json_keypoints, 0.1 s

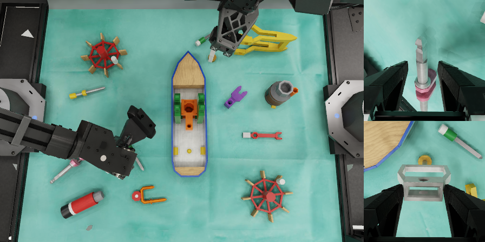R 176 -81 140, 7 23 -97, 94 -33 -1, 39. L -79 227 36, 20 54 -82, -62 -57 -53, 31. Camera -133 2 687, 19 1 -98, 1 -100 -1
{"right": {"points": [167.2, -109.5, 256.6, 148.1, -71.6, 140.5, 204.1, -91.1, 140.1]}, "left": {"points": [-102.9, 162.9, 133.9, -94.7, 212.8, 22.1, -62.8, 242.1, 49.2]}}

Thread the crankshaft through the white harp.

{"right": {"points": [167.1, -109.5, 256.4, 155.7, -74.3, 140.3, 196.4, -88.4, 140.0]}, "left": {"points": [-100.7, 165.9, 128.9, -92.5, 216.3, 17.5, -61.0, 245.1, 44.2]}}
